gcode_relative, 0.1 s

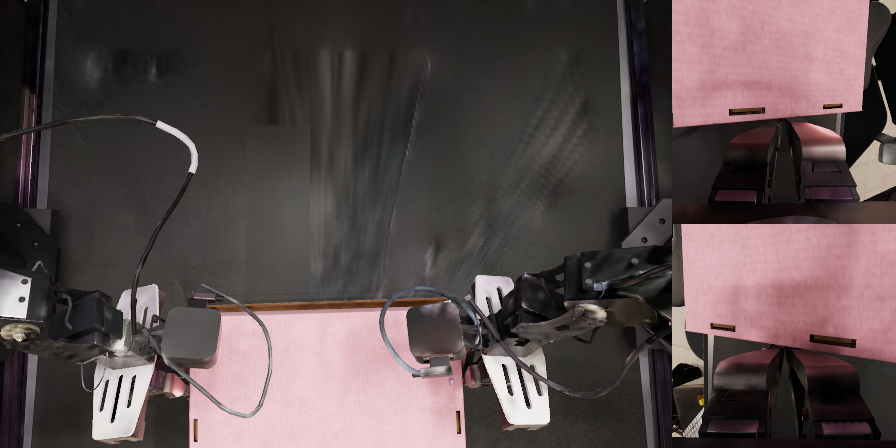R -117 -144 111, -46 25 -85, 89 6 -46, 0. L -123 177 113, -44 -31 -85, -88 -3 47, 0. Camera -10 5 717, 12 0 -99, 0 -100 0

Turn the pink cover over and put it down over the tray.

T1 G91 G1 X0.0 Y0.6 Z-3.6
T2 G91 G1 X-0.2 Y-0.1 Z-3.8
